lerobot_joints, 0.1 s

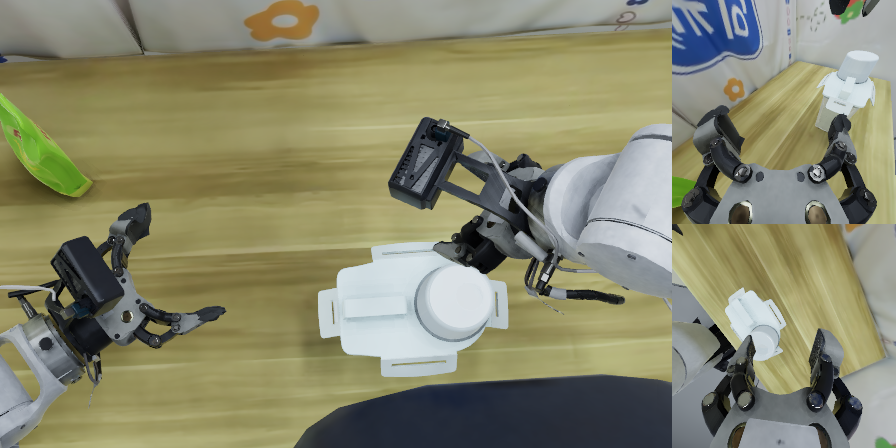R joints -27 -40 41 -127 -16 9 87, 355 -100 296, 25 40 -88, 85 -53 0, 79. L joints 106 -64 -97 -108 72 -55 6, 351 175 217, 54 -84 -10, -84 -54 -2, 120. Camera 186 35 1033, 22 -2 -97, -8 -100 0
{"right_j1.pos": -27.1, "right_j2.pos": -40.0, "right_j3.pos": 40.8, "right_j4.pos": -127.2, "right_j5.pos": -15.8, "right_j6.pos": 9.0, "right_j7.pos": 87.3, "right_grip.pos": 66, "left_j1.pos": 105.6, "left_j2.pos": -64.3, "left_j3.pos": -97.2, "left_j4.pos": -108.5, "left_j5.pos": 72.0, "left_j6.pos": -55.4, "left_j7.pos": 5.7, "left_grip.pos": 100}

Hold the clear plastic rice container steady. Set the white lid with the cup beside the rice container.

{"right_j1.pos": -16.6, "right_j2.pos": -42.5, "right_j3.pos": 29.8, "right_j4.pos": -124.9, "right_j5.pos": -12.1, "right_j6.pos": 9.0, "right_j7.pos": 87.2, "right_grip.pos": 62, "left_j1.pos": 103.9, "left_j2.pos": -63.9, "left_j3.pos": -93.4, "left_j4.pos": -104.6, "left_j5.pos": 77.5, "left_j6.pos": -57.5, "left_j7.pos": 11.5, "left_grip.pos": 100}
